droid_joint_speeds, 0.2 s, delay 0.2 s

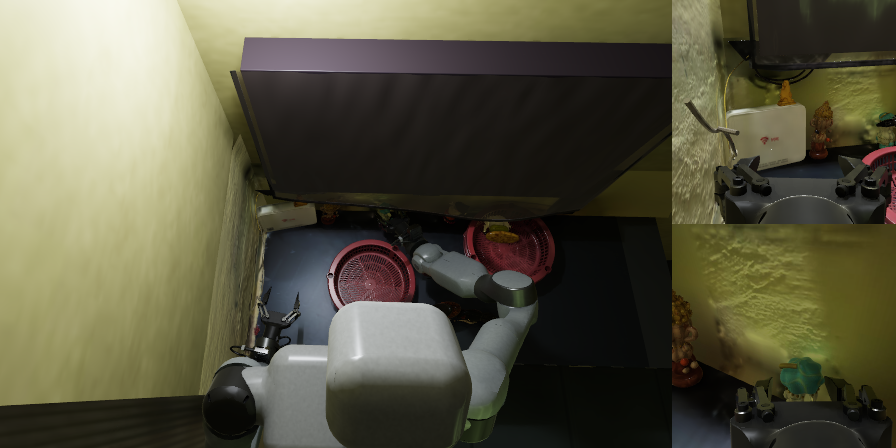R joints -13 55 -74 60 77 19 6, 639 -121 85, 75 43 -50, 50 -87 0, 61. L joints 112 -78 -31 -109 -4 -17 3, 298 208 204, 95 -16 -26, -16 -99 -1, 89. Camera 18 21 1540, 36 2 -93, 3 -100 -1

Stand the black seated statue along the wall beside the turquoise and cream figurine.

[0.07, -0.38, -0.10, 0.42, -0.15, -0.02, 0.04, 0.13, 0.00, 0.00, 0.00, 0.00, 0.00, 0.00, 0.00, 0.00]
